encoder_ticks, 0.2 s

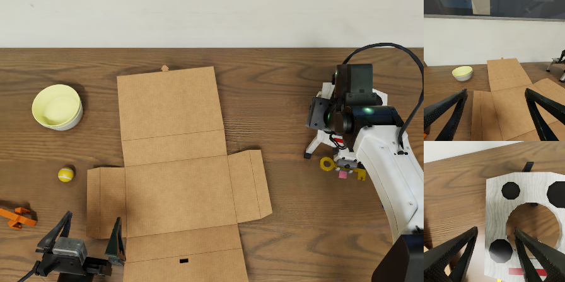R joints 1 113 90 -37 6 10, 493 -264 119, 48 -9 -87, -20 -98 -1, 60. L joints -4 0 3 -6 5 -1, 241 226 182, 99 -12 -8, -12 -99 2, 93. Camera 151 3 818, 37 0 -93, 1 -100 0
2057,3334,3073,1621,2112,2160,60,2005,2051,2079,1978,2103,2035,93

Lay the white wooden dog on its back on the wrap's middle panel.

2056,3349,3073,1641,2111,2151,60,2005,2051,2079,1978,2103,2035,93
